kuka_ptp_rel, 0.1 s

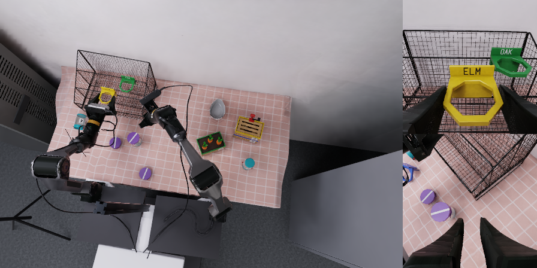R joints 40 107 -102 14 57 -11, 338 60 240, 23 47 -85, 76 -64 -15, 20. L joints 4 93 -28 11 -53 -10, 417 292 195, 99 -6 -16, -6 -100 1, 64. Camera -6 -209 1212, 29 4 -96, 14 -99 1

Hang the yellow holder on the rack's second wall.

L: PTP_REL {A1 -0.27, A2 0.53, A3 0.23, A4 -0.51, A5 -0.50, A6 0.61}
L: GRIP(22.5)
